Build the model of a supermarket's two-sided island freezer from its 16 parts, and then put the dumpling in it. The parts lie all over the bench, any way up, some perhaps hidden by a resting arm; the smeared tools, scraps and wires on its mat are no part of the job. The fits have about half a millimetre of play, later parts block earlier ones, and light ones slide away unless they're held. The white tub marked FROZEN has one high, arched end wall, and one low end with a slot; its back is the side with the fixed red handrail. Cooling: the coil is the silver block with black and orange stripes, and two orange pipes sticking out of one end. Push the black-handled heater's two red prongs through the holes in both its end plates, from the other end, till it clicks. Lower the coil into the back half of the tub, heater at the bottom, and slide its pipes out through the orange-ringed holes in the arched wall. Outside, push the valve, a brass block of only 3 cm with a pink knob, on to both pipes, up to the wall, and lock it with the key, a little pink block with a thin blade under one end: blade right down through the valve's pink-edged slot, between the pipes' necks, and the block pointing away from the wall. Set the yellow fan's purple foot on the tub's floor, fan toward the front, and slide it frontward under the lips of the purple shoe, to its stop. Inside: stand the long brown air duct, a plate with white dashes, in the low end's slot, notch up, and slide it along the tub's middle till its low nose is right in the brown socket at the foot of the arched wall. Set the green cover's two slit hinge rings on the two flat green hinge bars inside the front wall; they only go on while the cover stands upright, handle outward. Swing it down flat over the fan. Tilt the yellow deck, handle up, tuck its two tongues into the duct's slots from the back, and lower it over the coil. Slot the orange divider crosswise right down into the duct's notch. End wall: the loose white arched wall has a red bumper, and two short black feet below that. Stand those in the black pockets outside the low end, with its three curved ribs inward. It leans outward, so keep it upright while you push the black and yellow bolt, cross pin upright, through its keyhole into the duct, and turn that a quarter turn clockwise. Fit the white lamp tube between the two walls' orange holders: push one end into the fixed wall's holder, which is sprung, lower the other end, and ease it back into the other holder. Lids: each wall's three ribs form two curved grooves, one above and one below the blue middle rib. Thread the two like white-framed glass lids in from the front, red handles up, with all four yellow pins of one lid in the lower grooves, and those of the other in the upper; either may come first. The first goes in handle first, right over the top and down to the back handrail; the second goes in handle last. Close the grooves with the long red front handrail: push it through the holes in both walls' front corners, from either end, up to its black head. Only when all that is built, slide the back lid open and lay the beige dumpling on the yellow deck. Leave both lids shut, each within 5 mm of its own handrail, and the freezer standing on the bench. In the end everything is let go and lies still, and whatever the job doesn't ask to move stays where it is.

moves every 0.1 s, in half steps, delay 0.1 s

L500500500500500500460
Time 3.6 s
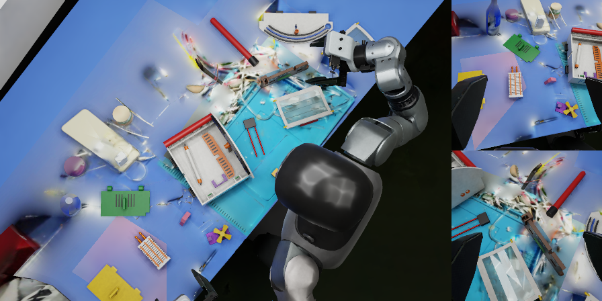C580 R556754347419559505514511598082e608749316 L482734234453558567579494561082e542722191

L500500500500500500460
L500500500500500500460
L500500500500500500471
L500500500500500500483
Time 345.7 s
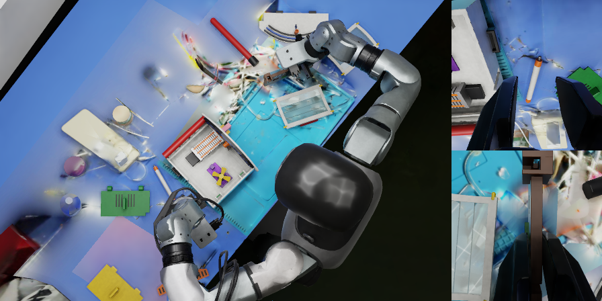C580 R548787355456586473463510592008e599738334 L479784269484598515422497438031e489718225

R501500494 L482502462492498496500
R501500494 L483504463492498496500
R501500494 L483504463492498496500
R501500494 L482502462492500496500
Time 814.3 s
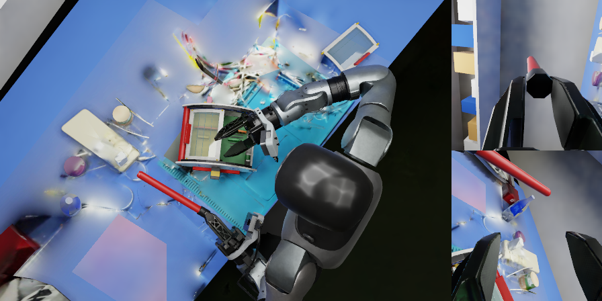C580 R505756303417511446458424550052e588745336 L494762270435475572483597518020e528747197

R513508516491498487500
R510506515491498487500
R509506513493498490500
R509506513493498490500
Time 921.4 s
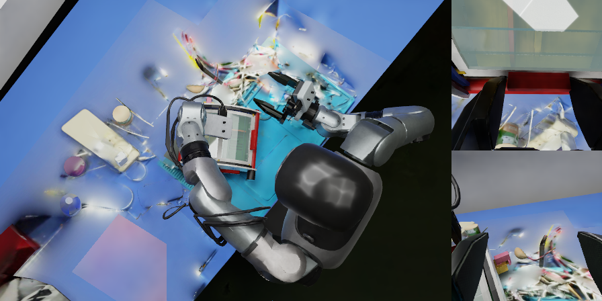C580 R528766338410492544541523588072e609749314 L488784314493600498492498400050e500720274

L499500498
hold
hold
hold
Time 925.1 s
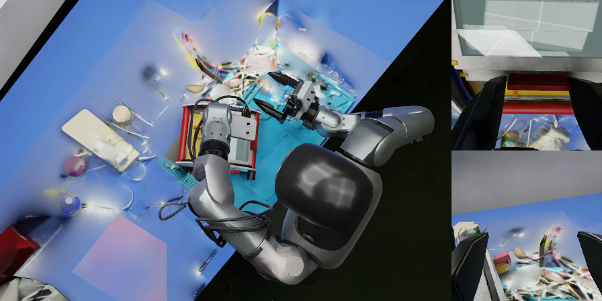C580 R528766338410492544541523588072e609749314 L501779312493600499492499400050e501710272

R499516496492476469495 L499486503500500500513
R487520502490478471495 L498476501503500501500
R486518504493484478495 L498476501
R484518508495488482495 L497478499
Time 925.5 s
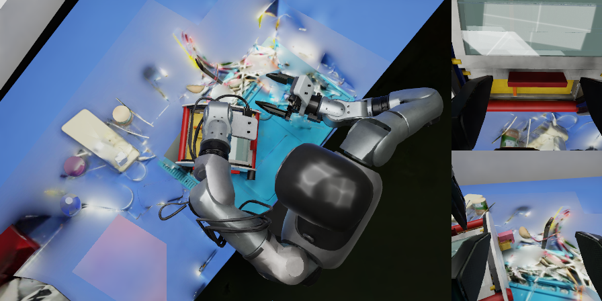C580 R529769337405511530532519593068e610740322 L502777312493600498491498400073e501709272

R481518511496488483495 L498480501
R476518511496486483495 L497476502
R478522514497488481495 L499478503
R481520515496490483495 L498472501503502498500
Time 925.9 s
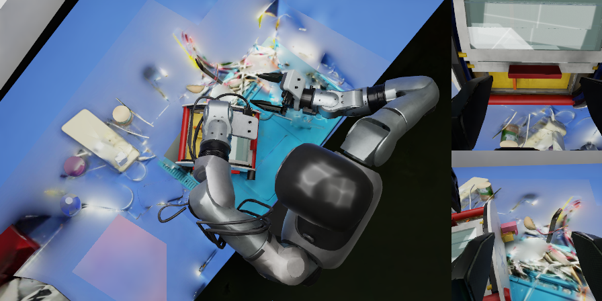C580 R525771338405521521525518595061e607738327 L502774311493600499492498400073e501707271

R481518515498492487495 L499468498504504495500
R483518514499494488495 L498466497506506494500
R483516514499494488495 L501466497506506494500
R483518514498492487495 L501464497504506492500
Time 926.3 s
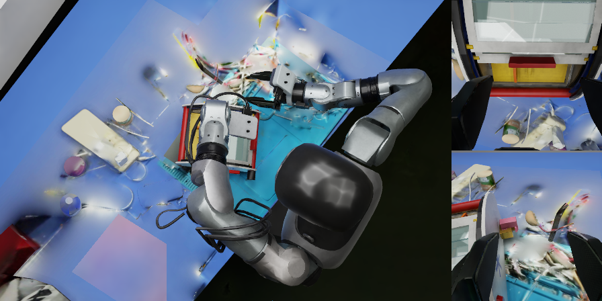C580 R521774340405528516521518596054e604737330 L501769311496600500490500401073e500704268

R484516516498492487495 L502464499504506492500
R484516516499494488495 L500466500506506494500
R482516517499494488495 L497470499506508494500
R478516517498494487495 L498472497507510493500
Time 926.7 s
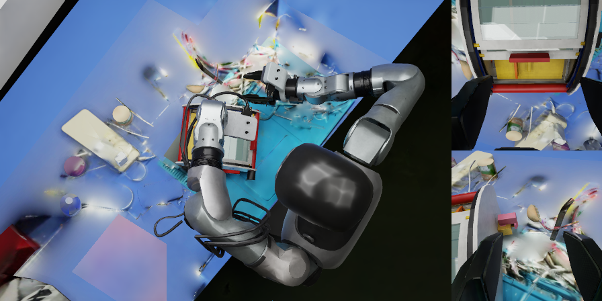C580 R519776341407534511518518597048e601738333 L502764310500600502487501401073e499702266

R476518518498492487495 L498474497508510490500
R476520518498492487495 L498476497508510490500
R477520520498494487500 L501476497508512490500
R479518519497494488500 L498478497509510492500
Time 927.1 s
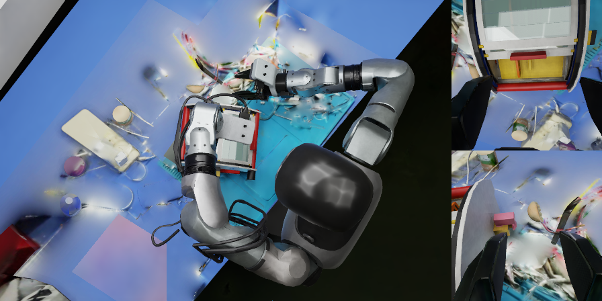C580 R514779343409541504513518598041e595739336 L501759309506600505481506402073e498701262

R479516519497494488500 L498480494509510492500
R476516518497494488500 L498482494511510491500
R474516519498494487500 L500484493511512491500
R474516519498494487500 L500486493509512492500
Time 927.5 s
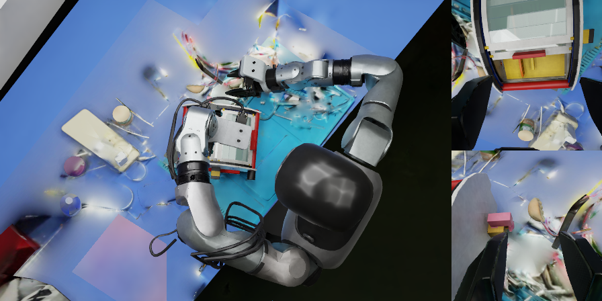C580 R509782345412548499509519598040e589740338 L501756307511599509476512404073e496701259

R477516520498492487500 L498486494509512492500
R479514519499494488500 L498486494507510493500
R477514520499494488500 L496486493510510493500
R474512519499492488500 L494486492513512494500
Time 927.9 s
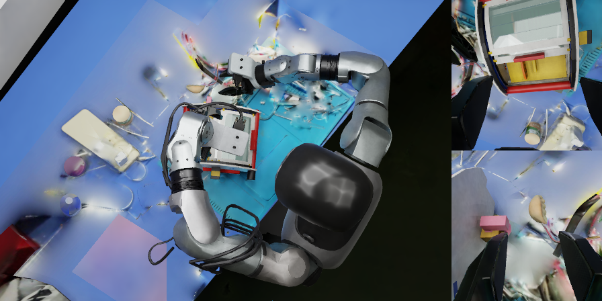C580 R505786346416554492505521598040e582741339 L501754306517598512470517406073e494702256

R476514521500492486500 L494486492513514494500
R476514521500492486500 L497486492513514494500
R476514521500492486500 L497484492513512494500
R476516518499490484500 L494484487516514494500
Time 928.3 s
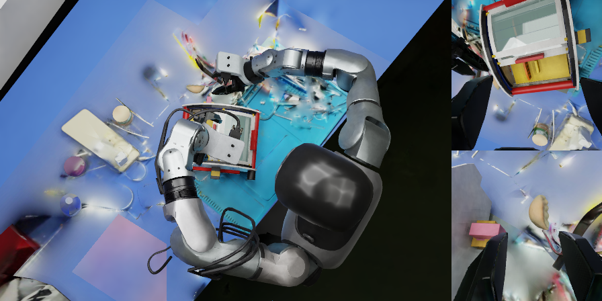C580 R501788347421560486501523597040e575742340 L500752304521596516465523409073e493702253

R478516517499490481500 L493484486518518495500
R477516516499488481500 L493484486519518497500
R482514517501490483500 L495486489518516498500
R492506517501496490500 L494486484517518501500
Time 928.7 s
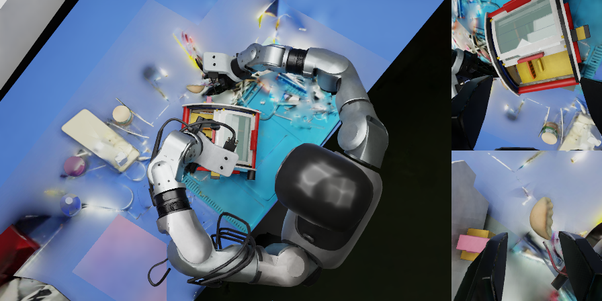C580 R496792347430568478494525597040e565741340 L499749301526594523457533416073e491704248

R497498517 L494486480521520503500
R494490513 L492486477522520504500
R491486511 L495490474520522508500
R489484509 L494494473517522511500
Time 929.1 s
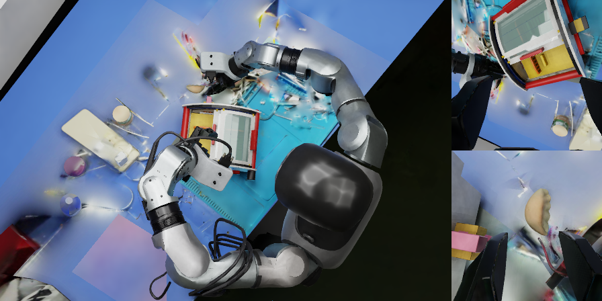C580 R497794348434571476494527596040e561741339 L496747297527591531448541425073e490705243

R488482508 L493494471516522513500
R488482508 L497496481513516508500
R489482509 L497500481509512511500
R489484512 L496502479508512512500
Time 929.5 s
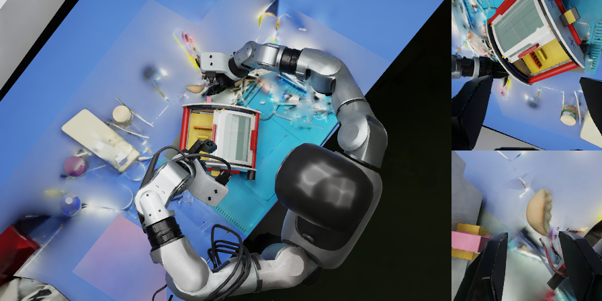C580 R497794348434571476493527596040e561741339 L494747293524590536438543434073e490705238

R489484512 L493502476507512514500
R491484511 L496502476506512513500
R489482509 L497502481507510510500
R488482508503502505500 L497504485504508507500
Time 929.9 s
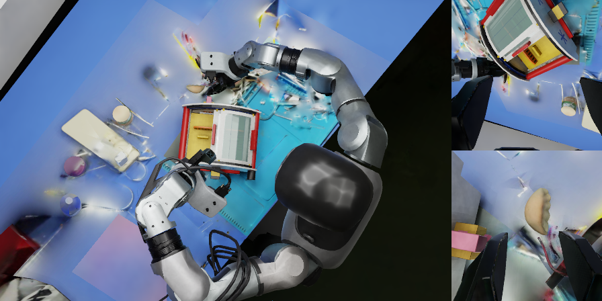C580 R497794348434571476494527596040e561741339 L493747289518590538431540440073e490706233

R488484511505502504500 L497506485502506506500
R491484511 L497506485501504504500
R492486513 L497506485501504504500
R492484513 L499506488502504503500
